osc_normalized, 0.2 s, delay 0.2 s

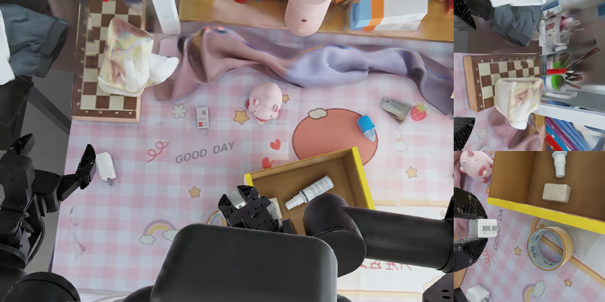R 204 5 167, 39 26 -88, -52 85 2, 24. L 301 338 201, 81 -12 -58, -14 -99 1, 105. Camera 118 18 1263, 16 1 -99, 4 -100 0

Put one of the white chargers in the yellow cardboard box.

[-0.074, -0.154, 0.005, -0.025, 0.031, -0.045, 0.76, 0.000, 0.000, 0.000, 0.000, 0.000, 0.000, -1.00]
